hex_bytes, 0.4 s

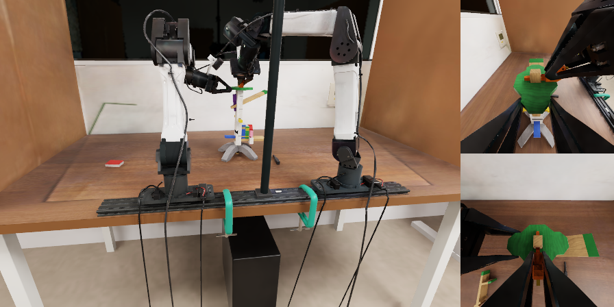R 42 76 958, -13 69 71, 99 2 16, 13. L -8 102 976, 94 30 14, 16 -3 -99, 39. Camera 378, 0 36 93, 100 0 0

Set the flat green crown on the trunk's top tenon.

7D17F87EF7F27CC7EBE977EE7DA7F681D7E781EB65
